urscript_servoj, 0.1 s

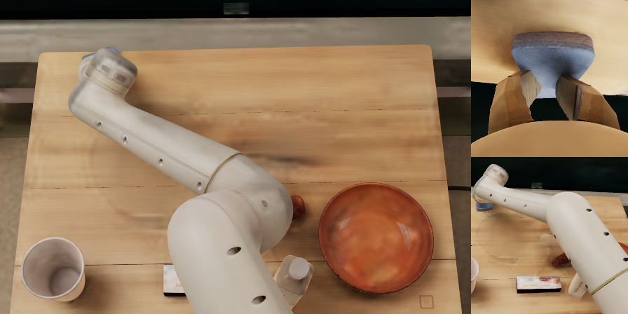R joints 27 78 47 29 -71 52 -133, 900 249 21, 58 16 -80, -25 97 1, 65. Camera 145 -1 1326, 39 -1 -92, -2 -100 0
servoj([0.4649, 1.3573, 0.8284, 0.5089, -1.2409, 0.9036, -2.3177])
rq_move(140)

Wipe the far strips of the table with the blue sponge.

servoj([0.3527, 1.3302, 0.8356, 0.6057, -1.2740, 0.8968, -2.2607])
rq_move(151)
